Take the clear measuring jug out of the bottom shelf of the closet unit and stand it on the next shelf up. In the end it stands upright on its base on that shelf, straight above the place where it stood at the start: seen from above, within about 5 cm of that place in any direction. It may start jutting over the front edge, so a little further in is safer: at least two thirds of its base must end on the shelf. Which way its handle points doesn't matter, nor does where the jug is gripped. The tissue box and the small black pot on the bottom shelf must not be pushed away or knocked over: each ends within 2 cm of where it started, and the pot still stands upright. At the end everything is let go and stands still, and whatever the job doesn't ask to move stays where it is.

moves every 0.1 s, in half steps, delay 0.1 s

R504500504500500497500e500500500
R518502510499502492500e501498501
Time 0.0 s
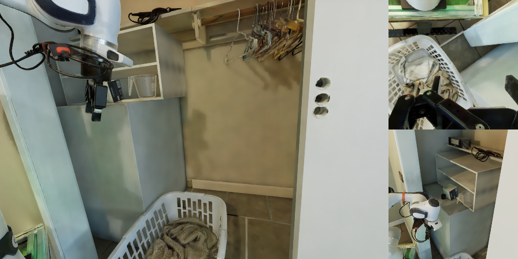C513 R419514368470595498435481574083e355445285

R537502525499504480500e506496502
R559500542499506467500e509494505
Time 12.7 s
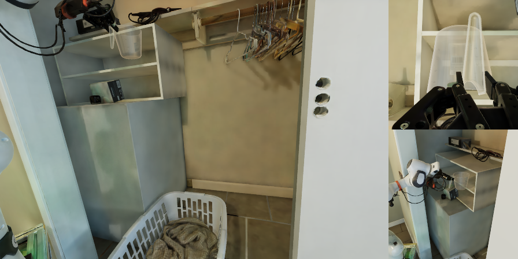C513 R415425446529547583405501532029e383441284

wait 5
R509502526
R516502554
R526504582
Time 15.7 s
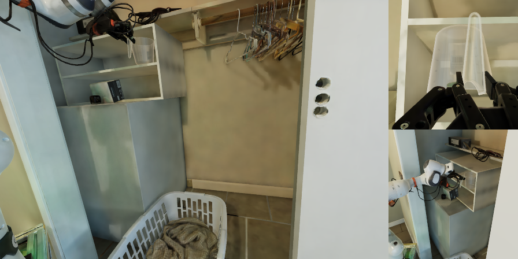C513 R423430472529547583406500533029e384436309

R498504506
hold
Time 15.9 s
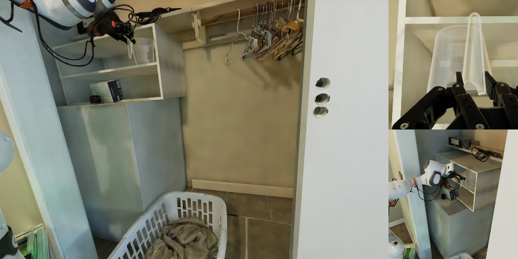C513 R423430473528547584405500532029e384436309

hold
hold
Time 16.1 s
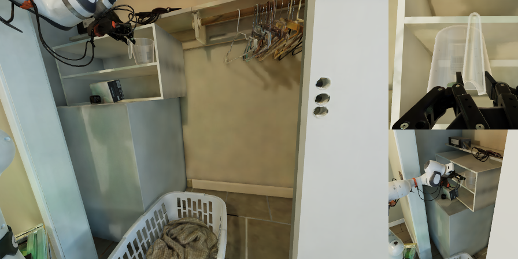C513 R423430473528547584405500532029e384436310

R501502499499500501521
R501502499499500501521
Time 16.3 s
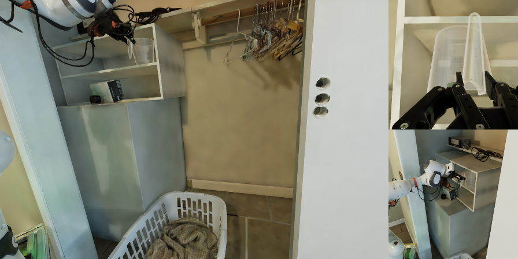C513 R423430473528547584405500532029e384436310

R501502499499500501521
R501502499499500501515
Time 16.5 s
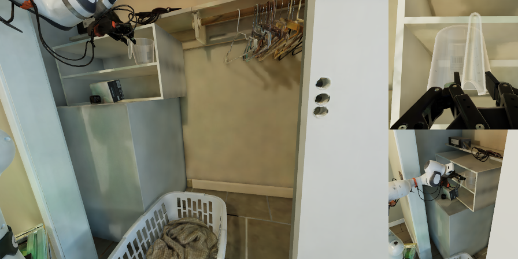C513 R423430473528547584405500532047e384436310

hold
hold
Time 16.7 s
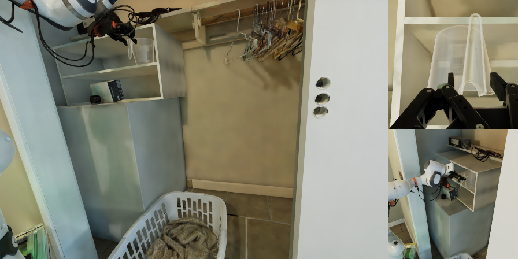C513 R423431473528547584405500532050e384436310

hold
hold
hold
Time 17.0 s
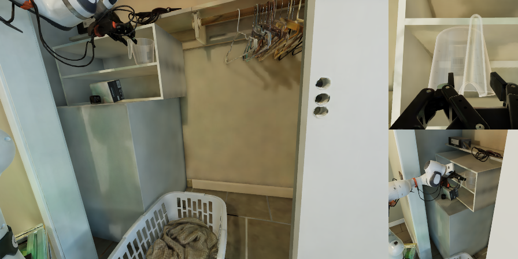C513 R423431473528547583405500532050e384436310

R499496499
R499496499
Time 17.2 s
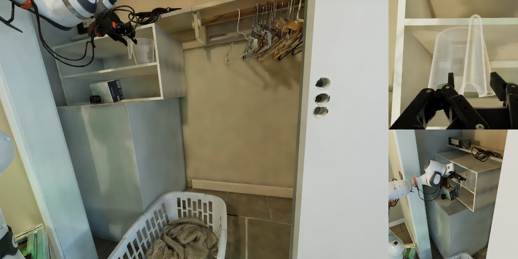C513 R423431473528547583405500532050e384436310

R499496499
R493492481500500500534
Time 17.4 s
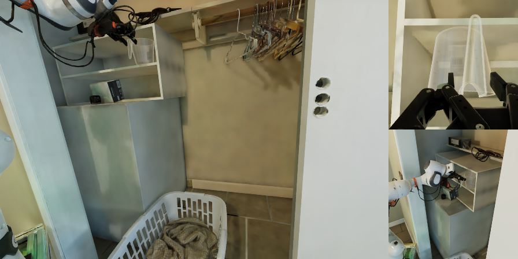C513 R423431473528547583405500532050e384436310

R486490461500500500534
R476486431500500500533
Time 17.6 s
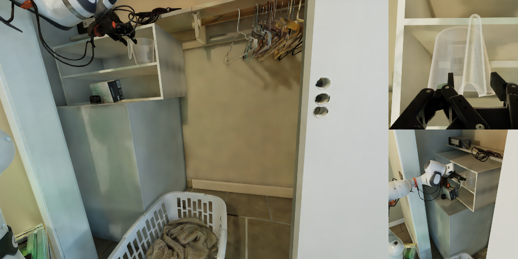C513 R423430473528547583405500532063e385436309

R466484403500500500520
R462490392500500497508
